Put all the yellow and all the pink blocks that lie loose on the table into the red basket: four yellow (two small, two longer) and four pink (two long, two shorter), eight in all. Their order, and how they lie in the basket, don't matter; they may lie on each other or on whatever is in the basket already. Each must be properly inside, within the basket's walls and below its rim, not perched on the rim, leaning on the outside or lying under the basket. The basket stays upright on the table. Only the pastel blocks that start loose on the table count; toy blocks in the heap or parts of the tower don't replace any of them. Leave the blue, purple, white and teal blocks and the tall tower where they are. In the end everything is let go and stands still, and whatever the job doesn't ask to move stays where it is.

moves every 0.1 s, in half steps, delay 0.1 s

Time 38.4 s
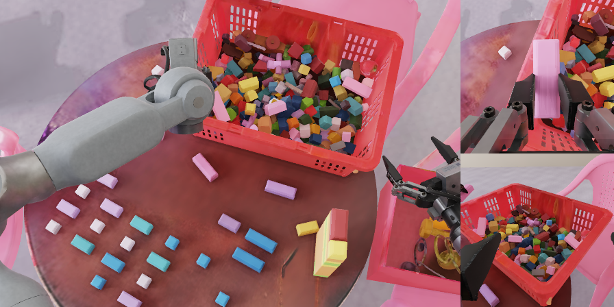C567 R580722351463525590593501538099e610735199 L487751408504576565600499494022e414677306

L618530551514556498490e537530521
L612542552514556498490e543536522
L604564547513550496490
L590576547511542495490
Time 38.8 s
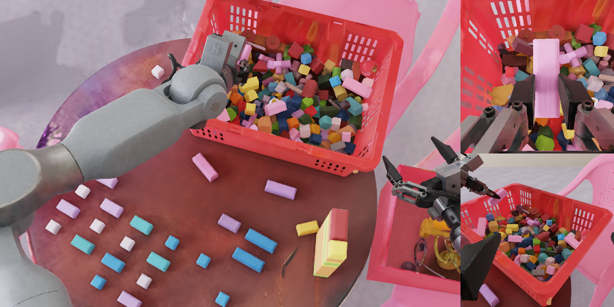C567 R580722351463525590593501538099e610735199 L513758417534568565589500454022e423683311

L559592537507528497490
L536594531504518499490
L511584522502508500490
L500570514502504500490e527560496
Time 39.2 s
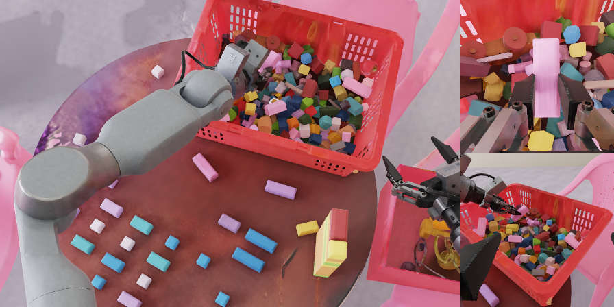C567 R580722351463525590593501538099e610735199 L524777422546565560579500439022e434692314

L497542510e511548492
L497528504
L501506504500498498518
L502500502500500498518
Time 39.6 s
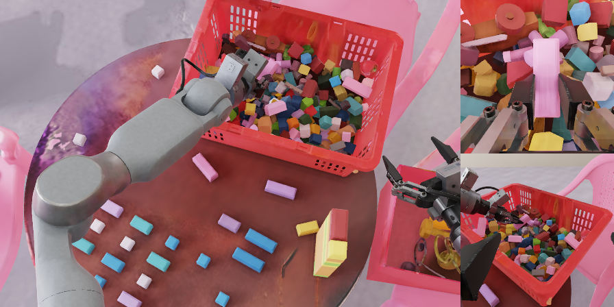C567 R580722351463525590593501538099e610735199 L523784423547565560579500439023e437699313

L502498502500500500516
L502498502500500500505
hold
hold
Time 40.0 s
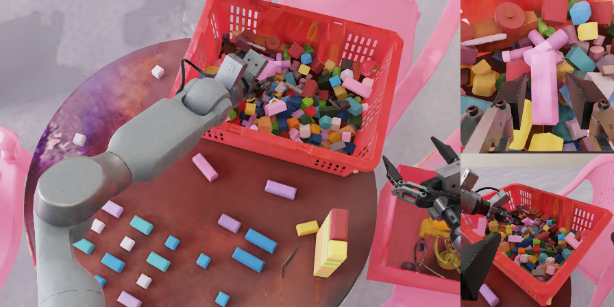C567 R580722351463525590593501538099e610735199 L523784423547565560579500439039e436699313

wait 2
L492484497
L483472494
L460436484500504500500
L447412472498508502500
L432394466495520505500
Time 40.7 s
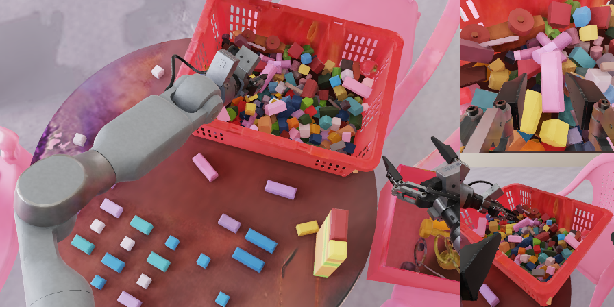C567 R580722351463525590593501538099e610735199 L514773421547565559578500438039e427692311

L430396456491530507500e421424473
L411414457490538513500e435424473
L405428456488542514500
L395450457487542518500
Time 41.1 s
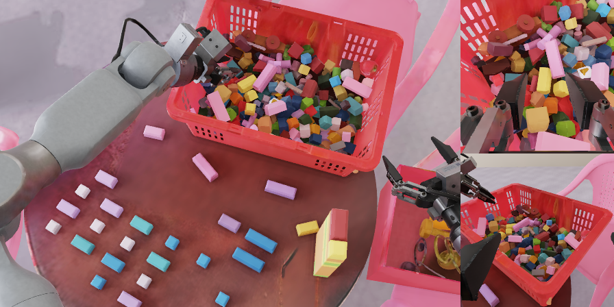C567 R580722351463525590593501538099e610735199 L500756410556573539557499418039e415677306

L382464463491540521500
L374488460491542523505
L369500457493544523505
L368526459494546527505
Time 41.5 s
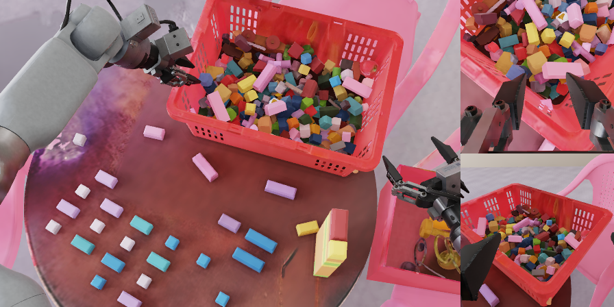C567 R580722351463525590593501538099e610735199 L476752400553584515527500404043e413668305

L374544460496546530500
L400580468498546530500e524532518
L419606474500544530500e533550523
L454626479499536524500
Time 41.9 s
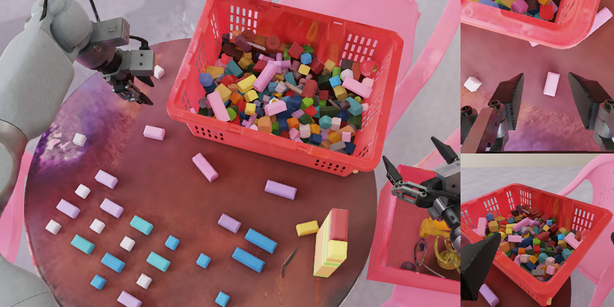C567 R580722351463525590593501538099e610735199 L455767393536593498493501400045e417671308

L469626488501530520500
L481610493500518512500
L488588496499508506500
L492556503
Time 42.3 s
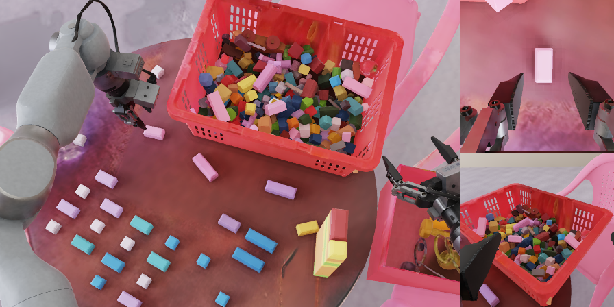C567 R580722351463525590593501538099e610735199 L452789391526596494477500403045e424681311

L494536501
L495516503
L498506502
hold
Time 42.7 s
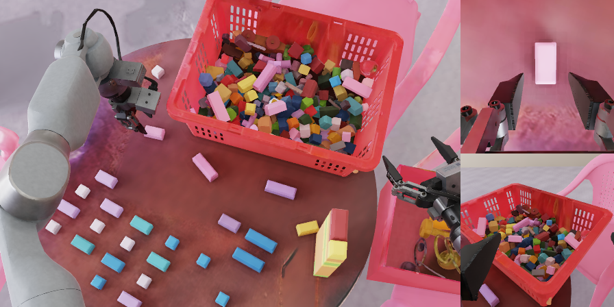C567 R580722351463525590593501538099e610735199 L452793392526596494478500403045e427686312

hold
hold
L500516498
L503532496500502502500
L505542495
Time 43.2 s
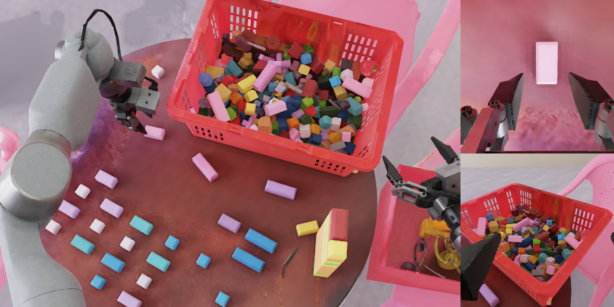C567 R580722351463525590593501538099e610735199 L452796391525597494477500403045e428687312

L505542497
L500528500500500500493
L498518502500498500493
L497506504500498500460
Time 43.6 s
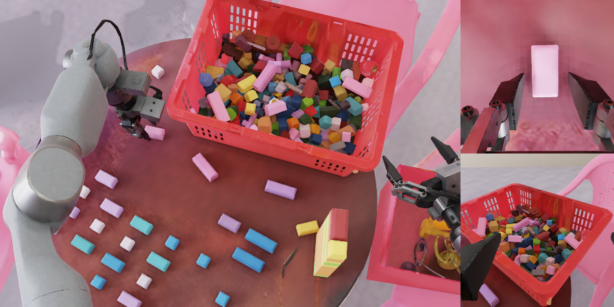C567 R580722351463525590593501538099e610735199 L452802391525597494477500403040e431692313

L498504500500500500460
L500502500500500500472
L502502500500500500478
L502502498500500500478
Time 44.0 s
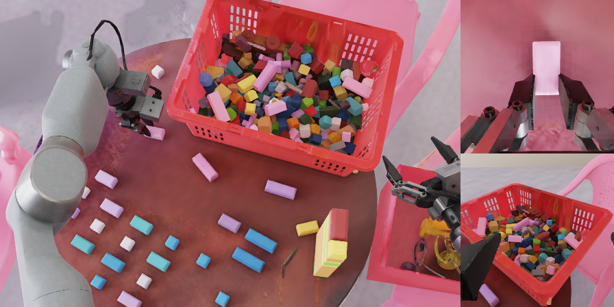C567 R580722351463525590593501538099e610735199 L452802391525597494477500403022e431692313

L500502498500500500478
L500500498
hold
hold
hold
